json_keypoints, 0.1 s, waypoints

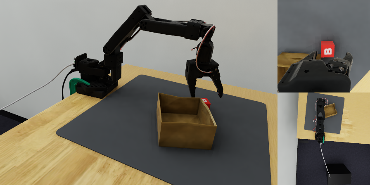R 269 -3 44, 3 0 -100, 93 38 3, 57. Camera 279 -498 275, -29 85 -44, 94 35 5
{"arm": {"points": [264.9, -2.9, 164.0, 233.2, -17.3, 42.9, 304.4, 11.6, 45.3]}}

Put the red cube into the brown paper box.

{"arm": {"points": [263.9, -3.0, 159.0, 233.8, -17.2, 37.7, 303.9, 11.3, 40.6]}}
